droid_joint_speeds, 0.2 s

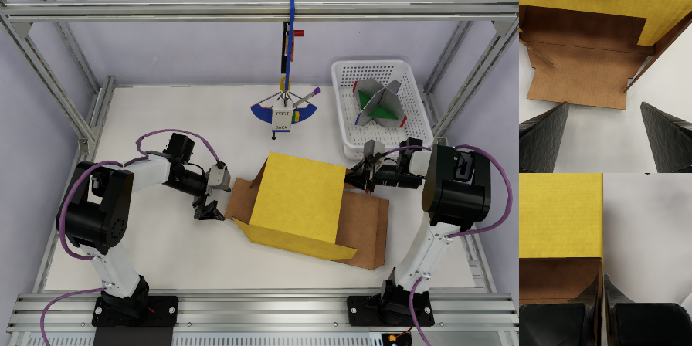R joints -13 114 57 -29 -80 -85, 348 -222 70, 24 96 -17, 97 -24 -2, 2. L joints -16 102 54 -29 57 74, 276 101 56, -11 -84 -53, -99 12 1, 83. Camera -167 1 954, 51 1 -86, 0 -100 -1

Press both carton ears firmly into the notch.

[0.00, 0.00, 0.00, 0.00, 0.00, 0.00, 1.00, -0.12, -0.09, -0.31, 0.69, -0.09, -0.55, 0.00]
